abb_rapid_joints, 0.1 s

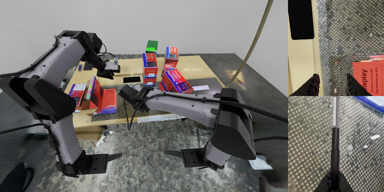R joints 55 117 88 -43 35 27, 339 3 78, 62 -13 -78, 25 -90 35, 9. L joints -8 128 132 -81 14 81, 465 202 166, 18 -27 -94, -98 0 -19, 31. Camera 55 15 546, 54 -4 -84, -5 -100 2
T_ROB_R: MoveAbsJ [55.0,117.2,88.3,-42.6,35.3,26.9], vmax, fine, tool0;
T_ROB_R: g_MoveTo 8.6;
T_ROB_L: MoveAbsJ [-8.4,127.5,132.3,-81.0,14.1,81.3], vmax, fine, tool0;
T_ROB_L: g_MoveTo 30.6;

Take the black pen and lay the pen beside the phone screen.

T_ROB_R: MoveAbsJ [54.8,111.3,80.9,-26.7,35.1,10.5], vmax, fine, tool0;
T_ROB_R: g_MoveTo 0.0;
T_ROB_L: g_MoveTo 29.8;
